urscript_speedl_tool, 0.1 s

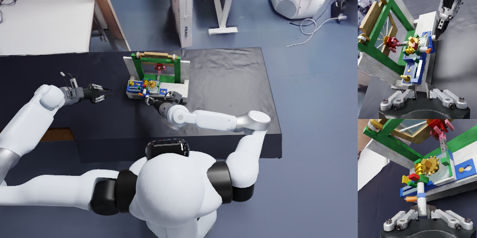R -180 1015 477, -56 61 56, 71 70 -6, 16. L -353 954 485, 54 73 43, 14 42 -90, 19. Camera 1167, -1 94 34, 100 1 0

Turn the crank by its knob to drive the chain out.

speedl(in_tool([-0.003, 0.014, 0.004, 0.00, 0.00, 0.00]), a=5) # right
rq_move(255) # right
speedl(in_tool([0.000, 0.000, 0.000, 0.00, 0.00, 0.00]), a=5) # left
rq_move(198) # left
